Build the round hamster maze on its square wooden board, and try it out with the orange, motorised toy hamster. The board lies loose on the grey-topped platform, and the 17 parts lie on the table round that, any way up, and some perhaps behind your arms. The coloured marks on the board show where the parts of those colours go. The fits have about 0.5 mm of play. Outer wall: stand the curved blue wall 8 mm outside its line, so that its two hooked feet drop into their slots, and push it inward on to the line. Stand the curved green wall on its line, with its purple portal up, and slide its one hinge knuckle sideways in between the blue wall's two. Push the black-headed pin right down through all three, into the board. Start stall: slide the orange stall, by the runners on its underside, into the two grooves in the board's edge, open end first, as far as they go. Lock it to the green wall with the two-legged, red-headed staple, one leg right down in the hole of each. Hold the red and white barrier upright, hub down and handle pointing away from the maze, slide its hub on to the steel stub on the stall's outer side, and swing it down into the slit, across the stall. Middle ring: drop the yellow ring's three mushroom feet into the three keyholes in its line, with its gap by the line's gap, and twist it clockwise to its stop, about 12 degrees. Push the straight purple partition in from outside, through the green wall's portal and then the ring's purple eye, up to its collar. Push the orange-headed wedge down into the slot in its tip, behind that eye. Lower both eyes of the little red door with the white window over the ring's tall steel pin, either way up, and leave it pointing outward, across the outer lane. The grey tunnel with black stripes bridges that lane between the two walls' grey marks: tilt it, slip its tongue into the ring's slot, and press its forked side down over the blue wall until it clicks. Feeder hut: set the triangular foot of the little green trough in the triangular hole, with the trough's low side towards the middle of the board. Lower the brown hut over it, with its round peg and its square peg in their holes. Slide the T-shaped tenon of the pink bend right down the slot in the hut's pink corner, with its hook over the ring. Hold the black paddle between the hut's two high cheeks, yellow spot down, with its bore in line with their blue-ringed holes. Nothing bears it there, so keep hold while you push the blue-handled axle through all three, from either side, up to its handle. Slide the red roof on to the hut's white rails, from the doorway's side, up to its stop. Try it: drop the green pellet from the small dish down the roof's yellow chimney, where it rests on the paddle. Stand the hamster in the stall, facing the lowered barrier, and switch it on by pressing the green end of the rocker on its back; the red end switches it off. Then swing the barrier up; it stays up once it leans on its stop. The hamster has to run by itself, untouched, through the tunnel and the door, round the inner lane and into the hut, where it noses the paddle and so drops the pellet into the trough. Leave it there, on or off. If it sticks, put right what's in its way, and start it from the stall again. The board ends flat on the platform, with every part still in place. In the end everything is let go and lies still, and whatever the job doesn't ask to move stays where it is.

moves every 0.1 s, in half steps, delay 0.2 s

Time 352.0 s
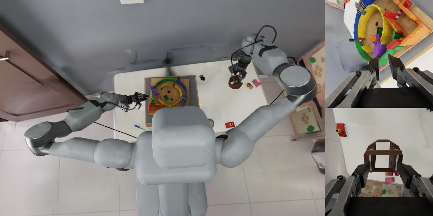C572 R620770384515598490479513597054e626651318 L478785359563568537458570442018e376690271

R456492500499494502490
R441492499499494502490
R424490501499492502490e463474516
R453494498499494502490e471476511
R460494498500494500490
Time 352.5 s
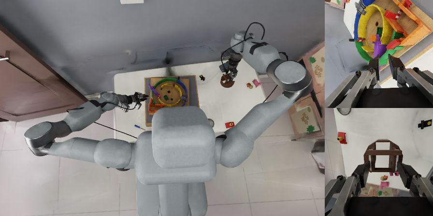C572 R605767385514599490474513596054e621648321 L478785359563568537458570442018e376690271

R445496496500494500490
R424496496500492500490
R453498498
R455500495499496502490
R441500494501496503490
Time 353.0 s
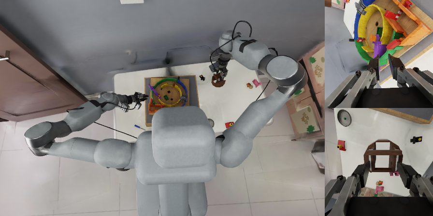C572 R591766385514599491469513594054e613644325 L478785359563568537458570442018e376690271

R424500496501492503490
R454500497e471486511
R455502495500494500490e472486509
R447500493502494501490
R425500490501492503490
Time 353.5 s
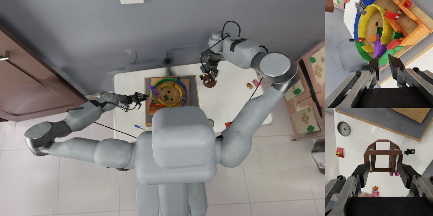C572 R577766385513599492465512593054e607643328 L478785359563568537458570442018e376690271

R454502492
R454504492502496501490
R443506491502496501490
R425506487501492503490
R454504492
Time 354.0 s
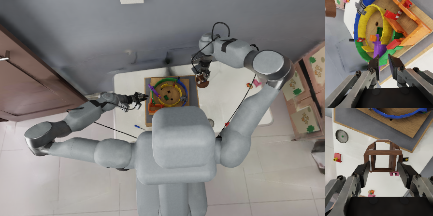C572 R563767383512599494461510592054e601642331 L478785359563568537458570442018e376690271

R457506492501496503490
R442510488501496503490
R426514484501492503490
R456508489
R459512488501496503490
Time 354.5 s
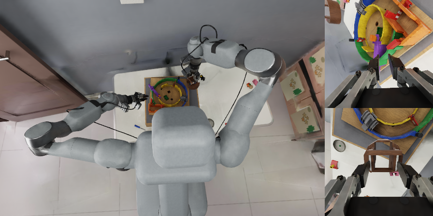C572 R548769381510599496457508590054e595642334 L478785359563568537458570442018e376690271

R444518485502496504490
R430522477500492504490
R459512484e493518512
R461518487501496503490e498522512
R448528482502498505490
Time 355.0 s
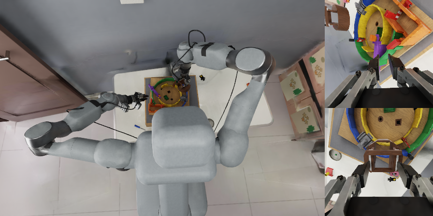C572 R534773378507600497452506588054e588645338 L478785359563568537458570442018e376690271

R437534474502494505490
R462520481
R466520483501496503490
R460522485502498505490
R459524475500496504490
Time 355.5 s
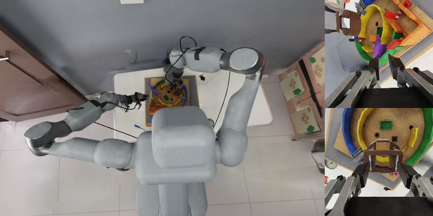C572 R523779374504600499449503586054e585650341 L478785359563568537458570442018e376690271

R470520481501496503490
R476514486e500518509
R485514489501498503490e503520506
R491516492
R496514495
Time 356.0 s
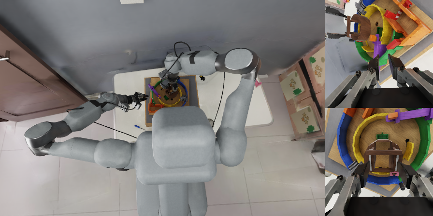C572 R515783371501600500447500585054e582654344 L478785359563568537458570442018e376690271

R496512495
R495512497
R495512497
R497510498501500503490
R498508499
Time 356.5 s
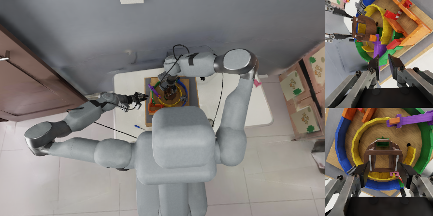C572 R513787369500600500447500585054e582656345 L478785359563568537458570442018e376690271

hold
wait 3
R498502499
R497506498500498500490
R498508496
R498508499
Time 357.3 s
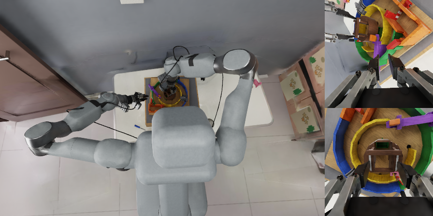C572 R512789369499600501447499585054e582657345 L478785359563568537458570442018e376690271

R500508500
R500508500
R502508501
R501508503
R502508504
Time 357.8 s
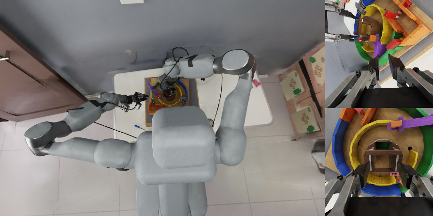C572 R512790368498600500446499584054e581659346 L478785359563568537458570442018e376690271

R502508504
R503508502
R502506501
R502504501
R501504503
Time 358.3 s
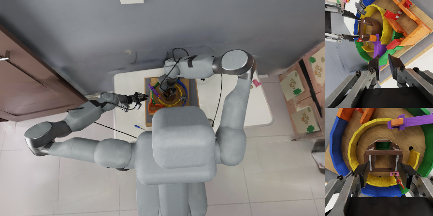C572 R512792368498600500446499584054e581660346 L478785359563568537458570442018e376690271

R501506503
R500506500
R500504500
R500504500
R502504501
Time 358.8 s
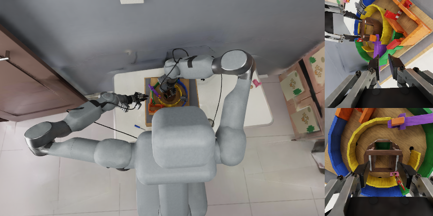C572 R512793369499600500446499584054e581660346 L478785359563568537458570442018e376690271

R502506501
R500506500e502514504
R500506500e502514504
R500504500
R501504498
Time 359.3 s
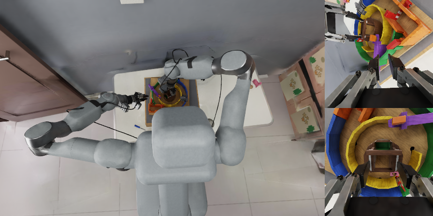C572 R512795369499600501446499584054e581662347 L478785359563568537458570442018e376690271

R501504498
R501504498
R501504498
R501504498
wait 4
R501504498500500500517
R501504498500500500517
R501504498498500499514
R503500499499500497505
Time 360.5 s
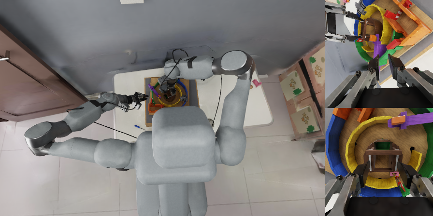C572 R512795369499600501446499584060e582662347 L478785359563568537458570442018e376690271

hold
hold
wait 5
R500490500
R500480500
R500464500
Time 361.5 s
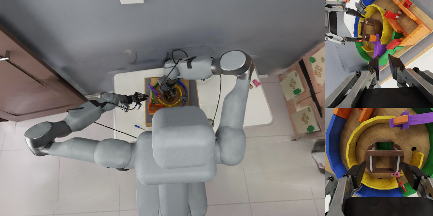C572 R513795368500600500446500584070e581662347 L478785359563568537458570442018e376690271

R498454499
R518462505
R537474507503498502500
R560492508505496498461
R568504506505494498461
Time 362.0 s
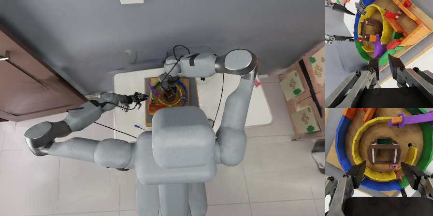C572 R515787369500600501446499584070e584657344 L478785359563568537458570442018e376690271

R568508506504494498472
R569510507504494498491
R569510509505494498500
R572510506504496498500
R543506501
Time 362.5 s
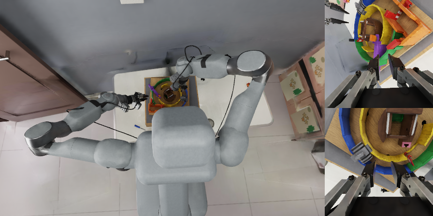C572 R533788372502600506441496581032e595654340 L478785359563568537458570442018e376690271

R541506505504496498500
R557508509506492497500
R572512506505494498500
R543508501
R543506501501498498500
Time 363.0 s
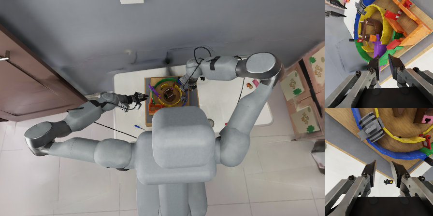C572 R548790375504599510437494578032e602652336 L478785359563568537458570442018e376690271

R555508508504494498500
R572512511505496496500
R542508503
R542506503503496499500e529506484
R555508508504494500500e538506478
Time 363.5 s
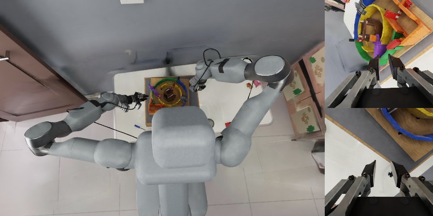C572 R562792376506599513435494576032e610652332 L478785359563568537458570442018e376690271

R572512506504496498500
R542508503
R541508505503498499500
R556508511505494498500
R574512507505494496500
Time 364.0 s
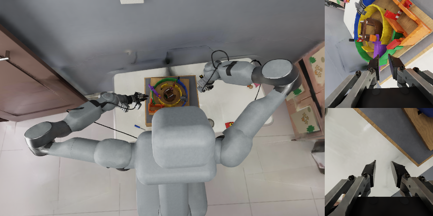C572 R575794378507598517431493572032e616652328 L478785359563568537458570442018e376690271

R544508504
R543508506503498499500
R556508511505496498500
R575512510505498496500
R543506506
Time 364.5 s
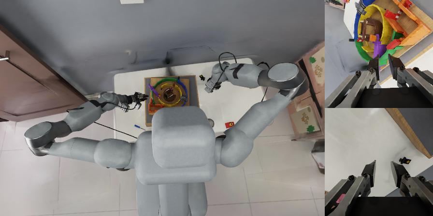C572 R589796381509597521427492568032e621653323 L478785359563568537458570442018e376690271

R543506508503498499500e523510483
R558508512505494498500e529512477
R575512510504496498500
R544508504
R543506508504498498500
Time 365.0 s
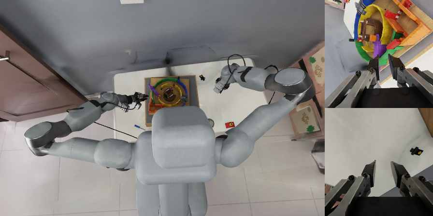C572 R604799383511596525425492565032e627655319 L478785359563568537458570442018e376690271

R556508511506494497500
R575514510505496496500
R545508505
R544506507504498498500
R557510509504494498500
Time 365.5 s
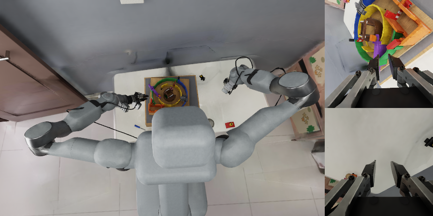C572 R618801385513595528422492562032e631656315 L478785359563568537458570442018e376690271

R576514508504496498500
R547508506
R546510503502498497500
R557512509504496498500
R577516507503498495500
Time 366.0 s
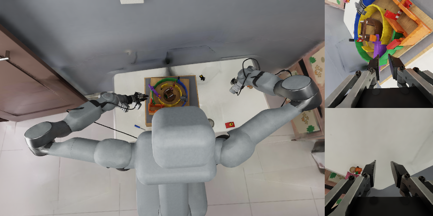C572 R631803388514594532419492558032e634658312 L478785359563568537458570442018e376690271

R549510503
R545508505504496498500e513516489
R557512509504494498500e517520487
R575516506505496496500
R544508507
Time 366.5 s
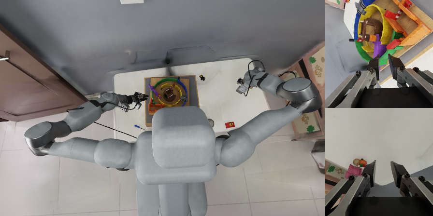C572 R645805390516592535417493555032e636661311 L478785359563568537458570442018e376690271

R546510503502500497500
R557512509502496497500
R575514510503496495500
R551510503
R549512503502498497500
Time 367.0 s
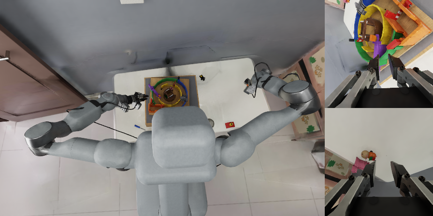C572 R660808393517590539414494551032e638666310 L478785359563568537458570442018e376690271

R557512509504494498500
R576514508503496495500
R551510503
R544510504502498497500
R542510510504496498500
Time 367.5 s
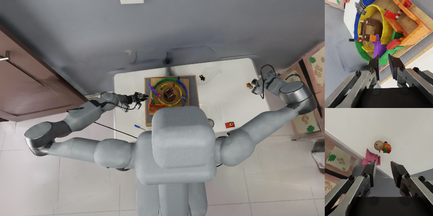C572 R675811394519589542413496548032e638671312 L478785359563568537458570442018e376690271

R552512506503496495500
R540510507
R529508505501498498500
R521508507
R515510506501498498500
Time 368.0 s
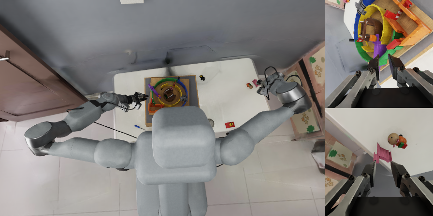C572 R685813396520587544411498546032e638676314 L478785359563568537458570442018e376690271

R512510507
R509510505
R509510505
R507510504
R509508505
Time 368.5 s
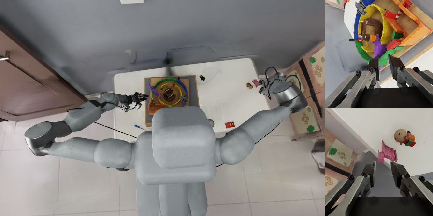C572 R689815398521587545411498545032e637680316 L478785359563568537458570442018e376690271

R505506503
R501502503
R497502501
hold
hold
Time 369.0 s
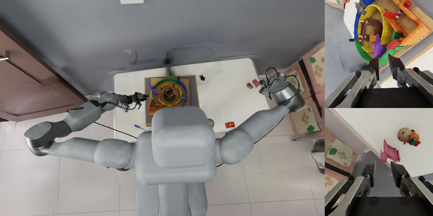C572 R690816398521587545411498545032e636682317 L478785359563568537458570442018e376690271

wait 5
R503512506501498498500
R507520511
R508518507
R509512505
R506512506
R503512506
R502506504
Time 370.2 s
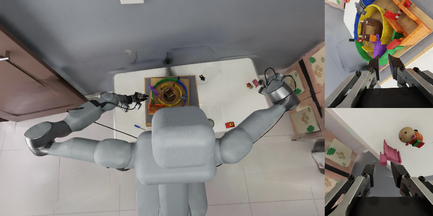C572 R691820400521586546410498544032e634687319 L478785359563568537458570442018e376690271

R503506502
R504510505
R504512505
R504510505
R503504502500500500468
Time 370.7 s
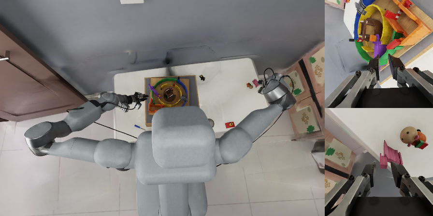C572 R692822402521586546410498544032e633690321 L478785359563568537458570442018e376690271

R502500501500500500468
R502498501501500498480
R500500500501500498487
R501502498500500500487
R501500498500500500487
